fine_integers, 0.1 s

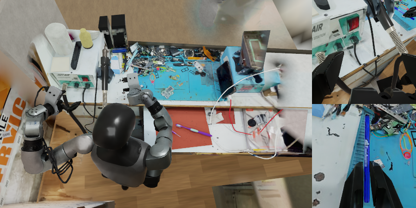R 330 60 81, 64 22 -74, 38 -92 6, 7. L 156 287 206, 76 -28 -59, -33 -94 1, 82. Camera -58 -142 1021, 32 8 -94, 26 -97 0
33003,5953,8101,-27898,-5939,-11009,729,15555,28707,20629,26246,-4403,13309,8180

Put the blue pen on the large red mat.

33096,6158,8453,-27736,-5772,-11006,248,15558,28699,20631,26247,-4415,13308,8180
